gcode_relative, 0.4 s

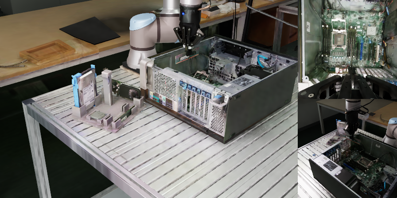R 386 -125 225, 0 0 -100, 100 5 0, 3. Camera 1197 -1065 694, -65 60 -47, 68 74 0

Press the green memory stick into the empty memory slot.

G91 G1 X-0.7 Y-1.4 Z0.0 A0.0 B-0.1 C0.2 S0.2
